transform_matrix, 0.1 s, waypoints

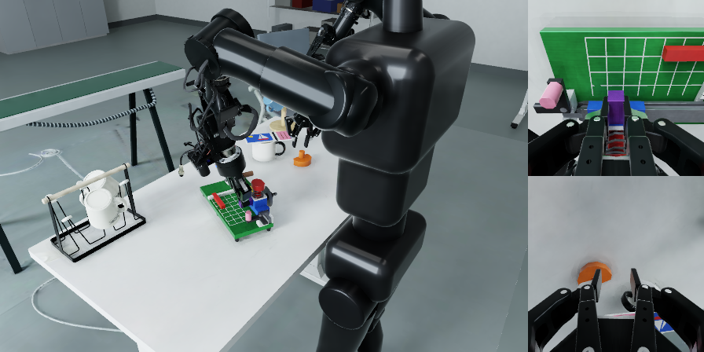R 349 -239 106, 13 9 -99, 64 76 15, 40. L 322 97 77, -10 -24 -97, 90 -44 1, 16. Camera -257 801 704, 50 -69 -52, -81 -59 0
right matrix: -0.762 0.635 0.128 0.349 0.647 0.757 0.090 -0.239 -0.040 0.152 -0.988 0.106; gripper: 0.040
left matrix: 0.430 0.897 -0.103 0.322 0.864 -0.442 -0.241 0.097 -0.261 0.015 -0.965 0.077; gripper: 0.016

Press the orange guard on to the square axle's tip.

right matrix: -0.852 0.455 0.258 0.361 0.459 0.887 -0.049 -0.274 -0.251 0.077 -0.965 0.109
left matrix: 0.426 0.899 -0.101 0.321 0.867 -0.438 -0.237 0.097 -0.257 0.013 -0.966 0.076; gripper: 0.000
